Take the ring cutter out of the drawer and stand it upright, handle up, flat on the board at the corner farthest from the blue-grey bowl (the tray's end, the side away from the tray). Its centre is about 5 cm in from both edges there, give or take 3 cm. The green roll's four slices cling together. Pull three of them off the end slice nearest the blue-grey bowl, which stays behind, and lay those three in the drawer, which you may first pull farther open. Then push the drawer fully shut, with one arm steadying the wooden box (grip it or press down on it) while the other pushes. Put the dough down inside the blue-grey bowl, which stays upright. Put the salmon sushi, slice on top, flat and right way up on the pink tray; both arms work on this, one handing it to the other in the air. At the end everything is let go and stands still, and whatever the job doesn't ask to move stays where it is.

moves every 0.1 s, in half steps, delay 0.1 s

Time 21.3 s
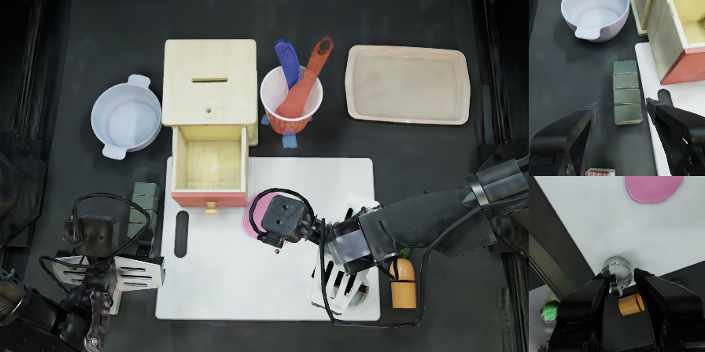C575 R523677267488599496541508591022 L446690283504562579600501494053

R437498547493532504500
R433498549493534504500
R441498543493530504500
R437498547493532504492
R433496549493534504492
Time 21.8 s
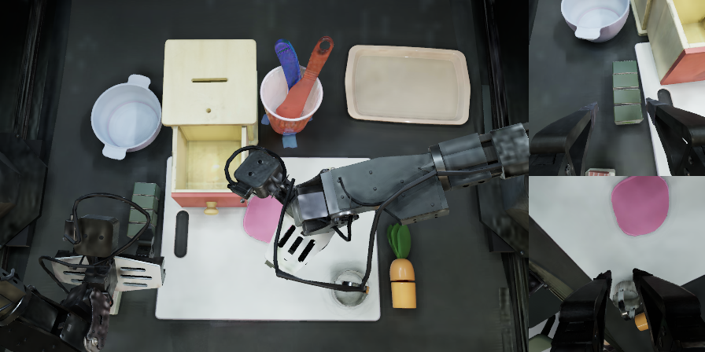C575 R512676275485599493560515579018 L446690283504562579600501494053

R443496545494530503500
R440496550493532504500
R433496552493534504500
R443498545493530504500
R440496550493530504495
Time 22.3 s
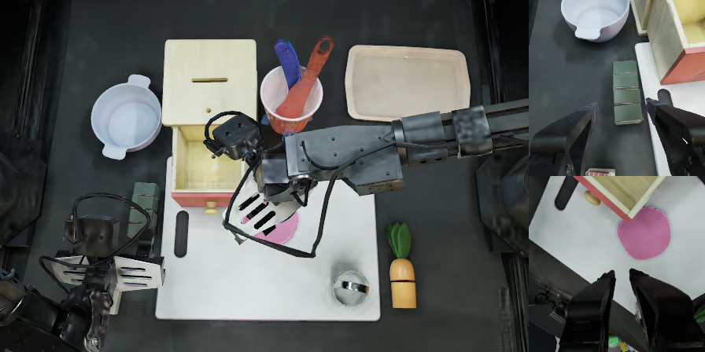C575 R499675283481598491576520562012 L446690283504562579600501494053

R434494550493534504495
R444496546494530503500
R440498547493530504500
R430496549493534504500
R440496545494530506500
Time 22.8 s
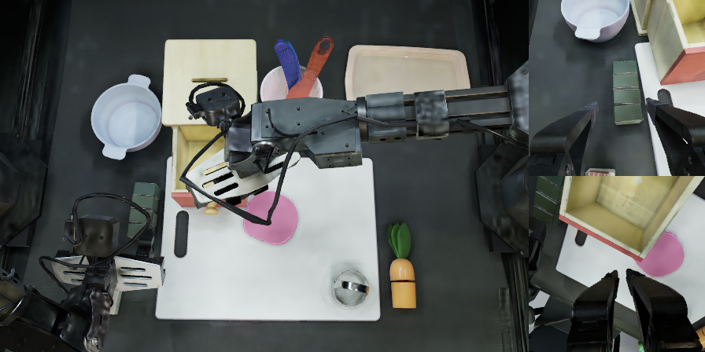C575 R488674291477597490587525543006 L446690283504562579600501494053

R435498540494530506494
R425500533493532504494
R432502529494528503500
R428504528494528506500
R421504526494532506500
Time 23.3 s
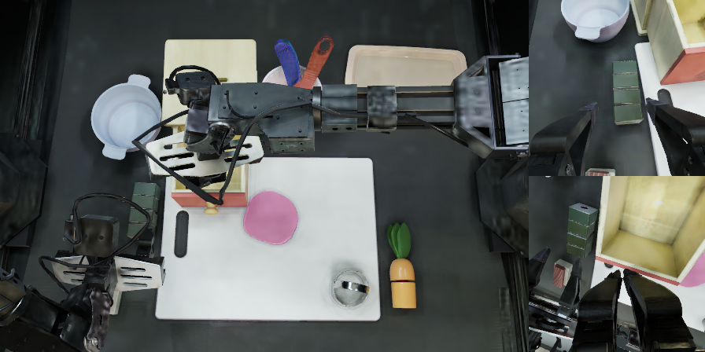C575 R474675295473596490593529522000 L446690283504562579600501494053

R424504524494530506500
R424508524494528506500 L502508513
R420514525494530506500 L506512525
R444510523499522504500 L505510524
R465520522501512504500 L507520535
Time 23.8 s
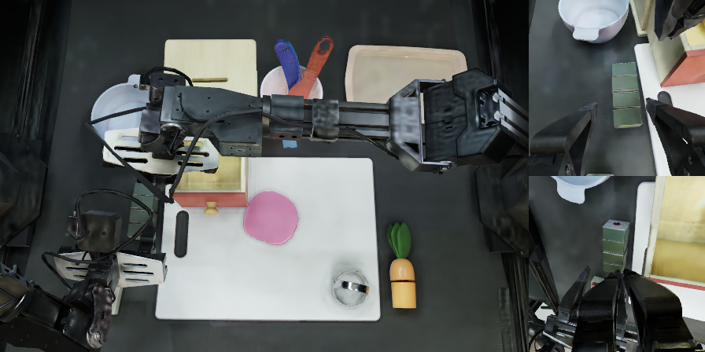C575 R458678297469595491595531501000 L447691285504562578600501494053

R475526517501506504500 L509526542
R480528514501504504500 L509526542
R480524514501504504500 L505526532
R482522513500504506500 L500528520
R485522513 L497526514
